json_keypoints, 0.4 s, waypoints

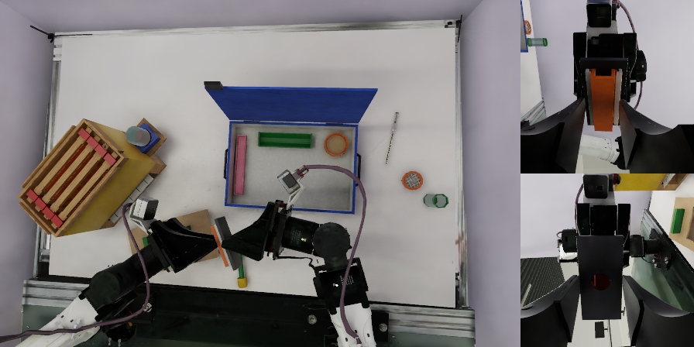R 236 -67 276, 18 98 -7, 1 -8 -100, 46. L 229 -19 269, 59 -80 5, 0 7 100, 36. Camera 327 -194 896, 5 13 -99, 4 -99 -13
{"right": {"points": [213.7, -184.3, 284.4, 235.1, -64.1, 308.2, 235.9, -69.1, 242.8]}, "left": {"points": [157.4, 77.6, 262.8, 228.9, -16.8, 297.2, 228.7, -20.6, 241.1]}}

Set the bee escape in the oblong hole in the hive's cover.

{"right": {"points": [213.0, -184.1, 286.0, 235.6, -65.9, 287.7, 235.9, -67.3, 267.7]}, "left": {"points": [155.1, 80.7, 262.8, 224.6, -14.5, 299.0, 225.1, -18.7, 242.6]}}
